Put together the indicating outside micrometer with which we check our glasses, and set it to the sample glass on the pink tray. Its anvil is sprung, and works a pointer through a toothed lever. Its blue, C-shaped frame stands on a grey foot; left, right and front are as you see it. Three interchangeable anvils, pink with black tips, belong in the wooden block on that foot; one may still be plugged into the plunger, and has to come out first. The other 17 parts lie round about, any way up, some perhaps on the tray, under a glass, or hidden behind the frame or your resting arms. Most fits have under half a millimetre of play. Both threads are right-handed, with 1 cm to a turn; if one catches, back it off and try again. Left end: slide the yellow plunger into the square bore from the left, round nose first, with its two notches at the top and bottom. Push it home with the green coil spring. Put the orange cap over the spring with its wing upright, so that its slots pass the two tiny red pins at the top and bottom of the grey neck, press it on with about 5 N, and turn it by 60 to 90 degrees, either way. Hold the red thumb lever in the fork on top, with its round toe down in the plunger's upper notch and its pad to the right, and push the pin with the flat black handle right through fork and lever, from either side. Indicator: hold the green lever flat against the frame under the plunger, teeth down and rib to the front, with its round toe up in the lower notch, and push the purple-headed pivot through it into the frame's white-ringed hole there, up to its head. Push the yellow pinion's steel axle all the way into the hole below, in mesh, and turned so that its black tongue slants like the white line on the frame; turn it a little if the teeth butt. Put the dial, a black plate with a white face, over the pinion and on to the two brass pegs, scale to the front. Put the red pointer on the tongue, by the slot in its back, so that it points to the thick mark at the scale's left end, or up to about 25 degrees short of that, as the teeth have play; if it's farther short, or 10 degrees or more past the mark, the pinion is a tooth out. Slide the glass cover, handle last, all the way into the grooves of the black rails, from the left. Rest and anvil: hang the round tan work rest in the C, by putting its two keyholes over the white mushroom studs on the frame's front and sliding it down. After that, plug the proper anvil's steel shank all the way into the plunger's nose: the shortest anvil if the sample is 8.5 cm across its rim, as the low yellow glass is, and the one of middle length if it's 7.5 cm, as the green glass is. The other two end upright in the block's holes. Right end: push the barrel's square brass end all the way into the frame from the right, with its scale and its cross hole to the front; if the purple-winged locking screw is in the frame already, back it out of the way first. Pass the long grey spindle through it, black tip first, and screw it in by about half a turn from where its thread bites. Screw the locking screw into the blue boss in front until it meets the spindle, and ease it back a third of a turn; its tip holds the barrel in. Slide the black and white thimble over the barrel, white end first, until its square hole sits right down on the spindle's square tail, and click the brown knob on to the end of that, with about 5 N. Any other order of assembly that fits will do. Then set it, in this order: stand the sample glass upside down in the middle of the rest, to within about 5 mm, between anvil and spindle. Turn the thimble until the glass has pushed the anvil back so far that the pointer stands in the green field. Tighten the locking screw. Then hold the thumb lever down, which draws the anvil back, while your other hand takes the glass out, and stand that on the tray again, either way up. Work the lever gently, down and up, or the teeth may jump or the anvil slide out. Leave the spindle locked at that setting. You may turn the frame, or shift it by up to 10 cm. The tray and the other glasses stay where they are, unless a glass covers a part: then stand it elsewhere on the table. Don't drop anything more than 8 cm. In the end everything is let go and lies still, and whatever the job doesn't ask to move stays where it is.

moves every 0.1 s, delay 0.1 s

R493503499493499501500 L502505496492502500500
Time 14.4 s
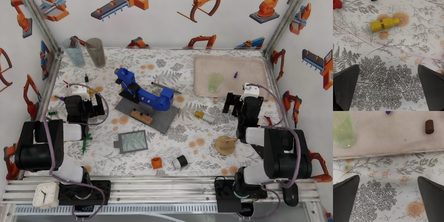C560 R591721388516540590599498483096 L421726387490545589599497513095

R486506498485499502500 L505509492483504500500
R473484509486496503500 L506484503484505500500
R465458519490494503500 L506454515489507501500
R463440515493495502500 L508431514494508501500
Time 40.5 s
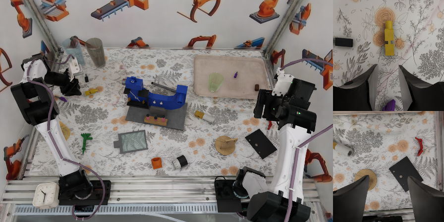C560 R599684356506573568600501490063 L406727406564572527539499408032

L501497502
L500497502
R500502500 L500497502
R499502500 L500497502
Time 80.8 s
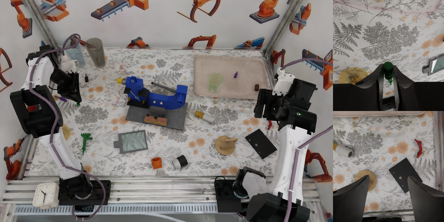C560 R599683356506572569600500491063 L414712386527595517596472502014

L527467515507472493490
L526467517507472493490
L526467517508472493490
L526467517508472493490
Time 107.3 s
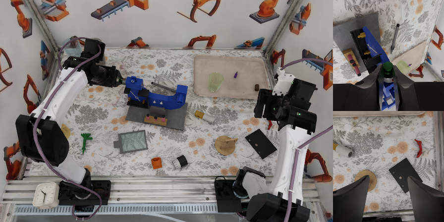C560 R599683356506572569600500491063 L459688392514586549516450585014

L494500501
L494500501
L494500501
L494500501
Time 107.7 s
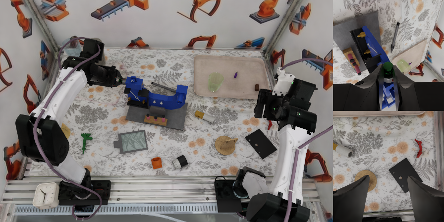C560 R599683356506572569600500491063 L459688392516586548516449585014

L494500501
L494500501
L494500500501498502490
L494500500500498502490
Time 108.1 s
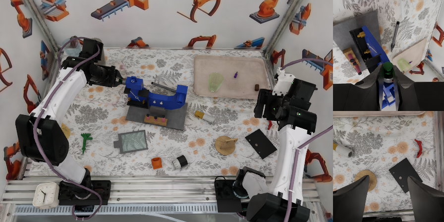C560 R599683356506572569600500491063 L459688392518586548517449584014

L494500500500497502490
L494500500500497502490
L495500500500497502490
L495500500500497502490
L495500500500497502490
L495500500500498502490
L495500500500498502490
L496500500
L496500500
L497500500
L498500500
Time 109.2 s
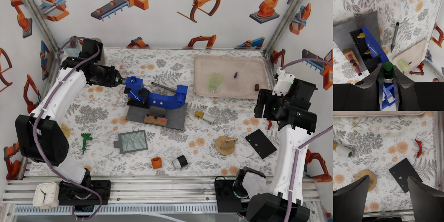C560 R599683356506572569600500491063 L459688392516586549517449584014

hold
hold
hold
L500500499499499500490
hold
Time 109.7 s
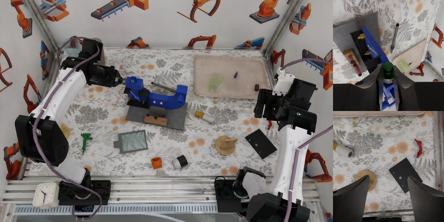C560 R599683356506572569600500491063 L458688393516586549517449584014

L502500500500498500490
L503500500
L506500499
L509499498
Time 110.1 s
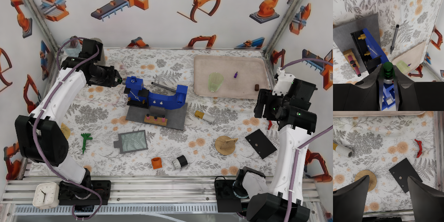C560 R599683356506572569600500491063 L458688392514586549515449585014

L509500498
L508500499
L506500499
L506500499
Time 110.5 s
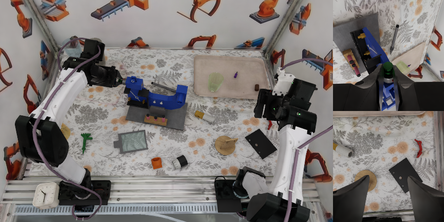C560 R599683356506572569600500491063 L459688392513586549515449585014

L506500499
L506500499
L505500499
L504500500
L503500500
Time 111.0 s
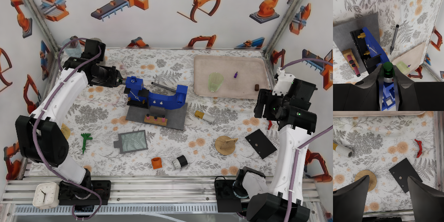C560 R599683356506572569600500491063 L459688392513586549515449585014

L503500500
L503500500
L503500500
L503500500
L503500500
L503500500
L503500500
L503500500
L503500500
L507499498500504498490
L511498497499506496490
L511499497499506496490
L511499497500506496490
L511499498499506496490
L511500498499506496490
L511500498499505496490
L511500497498506496490
L510499497498505496490
L510498497498505496490
L510497497499504496490
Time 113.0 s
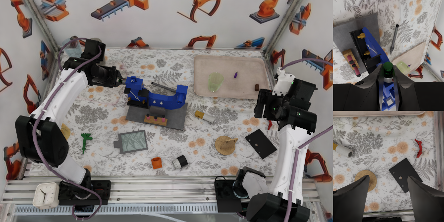C560 R599683356506572569600500491063 L459688392513586550516449584014

L510496497499504495490
L509498497499504495490
L509499497500504495490
L510500497499504495490
L510502497499504496490
L510502497498504496490
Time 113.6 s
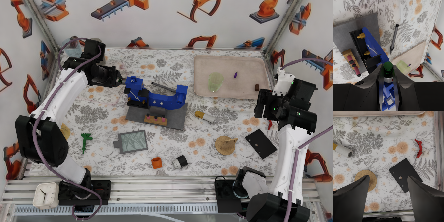C560 R599683356506572569600500491063 L459688392514586550516448584014

L510501498497504496490
L510500497498503496490
L510498497498503496490
L509497497498503496490
L510496497499504496490
L511497497499504496490
L512499497499503496490
L511499497499503496490
L511499497499503496490
L511499497499503496490
L511499497499504496490
L511499497499503496490
L511499497499503496490
L511499497499504496490
L511499497499503496490
L511499497499503496490
L511499497499503496490
L511499497499503496490
L511499497499503496490
L511499497499503496490
L510499497499503497490
L508500498499502498490
L506500498
L505500499499501499490
L505500499
L505500499
L505500499
L505500499
L505500499
L505500499
L505500499
L505500499
L505500499
L505500499
L505500499
L505500499
L505500499
L508500497499503497490
L512499496498505495490
L511499496498504495490
L511499497499504495490
L511500497498504495490
L511501497498504496490
L511500497498504496490
L511500497497504496490
L511499497498504496490
L511497496498504496490
L511497496498504495490
L510496496499504495490
L511497496499504495490
L511499496499504495490
L511501496499504495490
L511502497498504495490
L511502497498504496490
L511502497497504496490
L511500497497504496490
L511498497497504496490
L511497497498504496490
L511495496499504495490
L512497496499504495490
L513499496498504495490
L512499496498504496490
L513499496498504495490
L512499496498504495490
L513499496498504495490
L513499496498504495490
L513499496498504495490
L512499496498504495490
L513499496498504495490
L513499496498504495490
L513499496498504495490
L512499496498504495490
L512499496498504495490
L513499496498504496490
L511499497499503496490
L509500498499502497490
L507500499499502498490
L505501499499501498490
L505500499
L505500499
L505501499
L505500499
L505500499
L505500499
L505501499
L505501499
L505500499
L505501499
L505500499
L505500499
L505500499
L508500497499503497490
L511499495498505495490
L511499496499504495490
L511499497499504495490
L511500497499504495490
L511501497498504496490
L511500497498504496490
L511500497498504496490
L511499497498504496490
L511497496498504496490
L510497496498504495490
L510496496499504495490
L510497496499504495490
L511499496500504495490
L511501496499504495490
L511503497499504495490
L511502497498504496490
L511502497497504496490
L511500497497504496490
L511498497497504496490
L511496497498504496490
L511495496499504495490
L512497496499504495490
L513499496499504495490
L512499496499504495490
L512499496498504495490
L512499496499504495490
L512499496499504495490
L513499496499504495490
L512499496499504495490
L513499496498504495490
L512499496499504496490
L512499496499504495490
L512499496499504495490
L512499496499504495490
L512499496498504495490
L512499496498504495490
L510500497499503496490
L509500498499502497490
L507500498
L505500499499501498490
L505500499
L505500499
L505500499
L505500499
L505500499
L505500499
L505500499
L505500499
L505500499
L505500499
L505500499
L505500499
L505500499
L504500499
L503500499499502498490
L500500499
L498500500
L495500501
L492501501
L489501502499500499490
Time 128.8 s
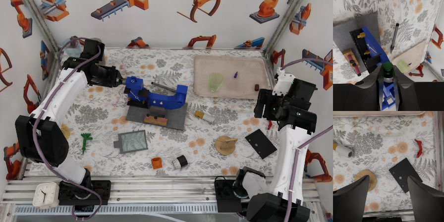C560 R599683356506572569600500491063 L459688392515586549516449584014

L490501502
L490500502
L490500502
L489500502
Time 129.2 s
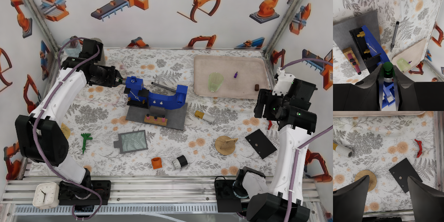C560 R599683356506572569600500491063 L459688392517586549516449584014

L489500502
L490500502
L490500502
L490500502500498503490
L491500501500498503490
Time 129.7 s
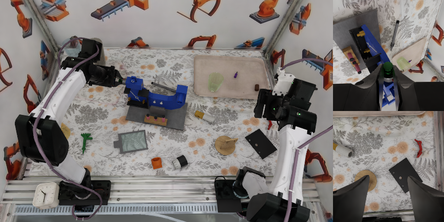C560 R599683356506572569600500491063 L459688392519585548516449584014

L492500501500498503490
L493500501500498503490
L493500502501498503490
L493500502501498503490
L493500502501498503490
L493500501501498502490
L494500501500498502490
L494500501500498502490
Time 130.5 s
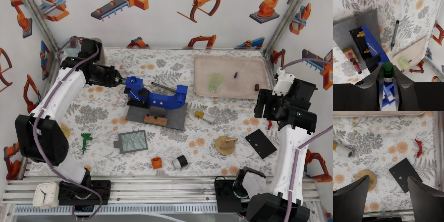C560 R599683356506572569600500491063 L458688393519585548517449584014

L498499500
hold
hold
hold
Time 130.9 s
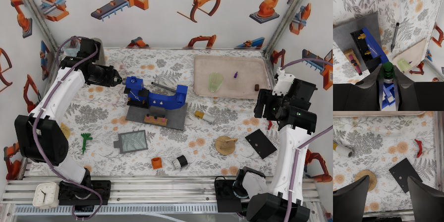C560 R599683356506572569600500491063 L458688393517586549517449584014

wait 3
L502500500
L503500500500499498490
L504500500
L505500499
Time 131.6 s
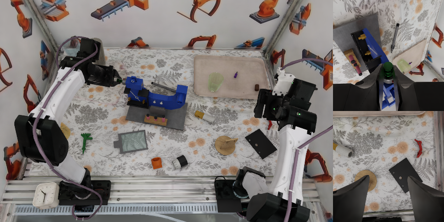C560 R599683356506572569600500491063 L457688393517586549517449584014

L508501498
L510501497499500498490
L511501497
L509501498
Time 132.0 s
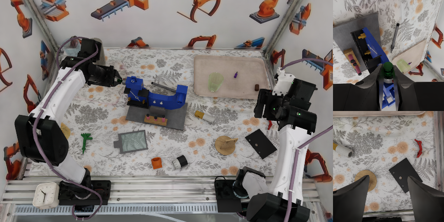C560 R599683356506572569600500491063 L458688392517586548516449585014

L507501498
L506501498
L506501498
L506501499
L506501499
L504501499
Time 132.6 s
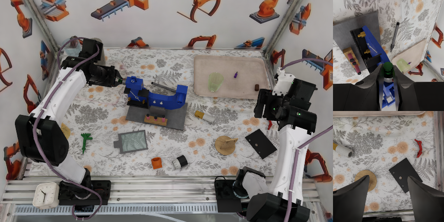C560 R599683356506572569600500491063 L459688392517586548515449585014

L503501499
L502501500
L502501500
L502501499
L502501499
L502501499
L502501500
L502501500
L502501499
L502501500
L502501500500501499514
L502501500500501499511
L502501500500501499509
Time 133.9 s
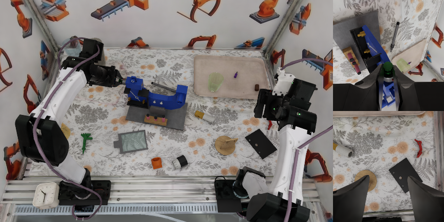C560 R599683356506572569600500491063 L459688392517586548515449585020

hold
hold
hold
hold
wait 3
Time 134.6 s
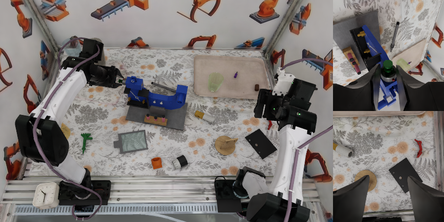C560 R599683356506572569600500491063 L459688392517586548515449585025

hold
hold
hold
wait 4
R488502501495501506533 L500498497499500500500
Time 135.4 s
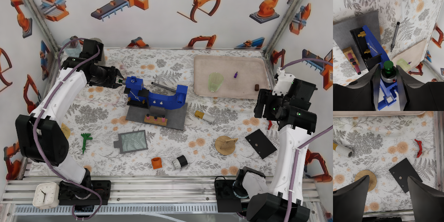C560 R599683356506572569600500491063 L459689392517586548515450585025

R477505502491503511533 L500497493
R464504505487501513521 L499492489497501500500
R458501506486500513500 L497488485497501500500
R460499504486500511500 L497485482496501500500
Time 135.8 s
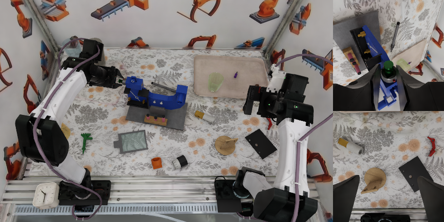C560 R591684359497577563599509494095 L459689392517586548515450585025

R461499502486501509500 L492481480499504504500
R460501500485501508500 L487477479501508507500
R459502499484501507500 L484475479504511510500
R459502496484501505500 L479476479506513513500
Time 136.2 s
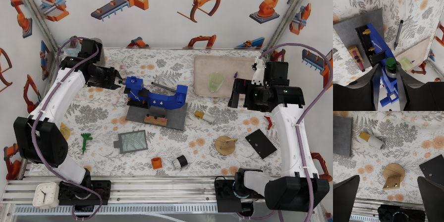C560 R576684362486584553598518498095 L459687389517587546519451585025

R459503494484501503500 L474480481507513515500
R460503492484501502500 L466484486508511518500
R461503490484501501500 L461490487507509520500
R461504488484501499500 L457495487506508521500
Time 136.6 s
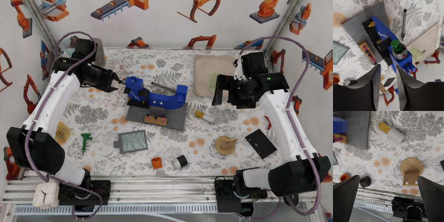C560 R560684362479590539597523500095 L457681383520585548539448576025

R462504486484501498500 L456499487506507522500
R462505483485501497500 L455502485506507523500
R464506481485502495500 L454502485506507523500
R465507479486502494500 L453501487506507523500
